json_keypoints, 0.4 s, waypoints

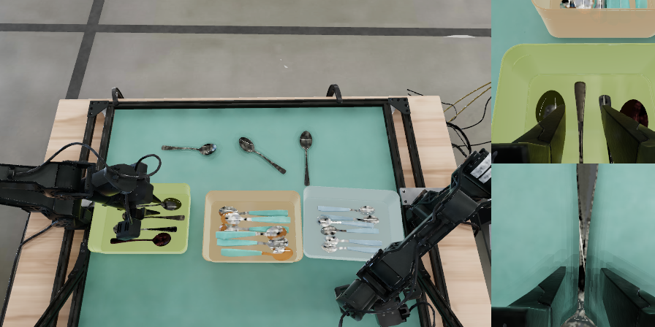R -217 -317 17, -27 -20 -94, -19 97 -15, 24. L 7 234 98, 1 -59 -80, -100 -1 0, 26. Camera -290 -16 1016, 42 2 -91, 0 -100 -2
{"right": {"points": [-185.2, -293.1, 129.7, -213.1, -338.2, 19.9, -221.6, -295.6, 13.3]}, "left": {"points": [6.3, 305.5, 194.8, -15.9, 234.0, 98.2, 29.9, 234.4, 98.3]}}

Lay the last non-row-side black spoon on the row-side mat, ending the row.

{"right": {"points": [-185.7, -293.0, 127.7, -213.8, -336.9, 17.6, -221.8, -296.8, 11.4]}, "left": {"points": [6.4, 305.3, 194.9, -16.2, 233.8, 98.4, 30.3, 234.1, 98.5]}}
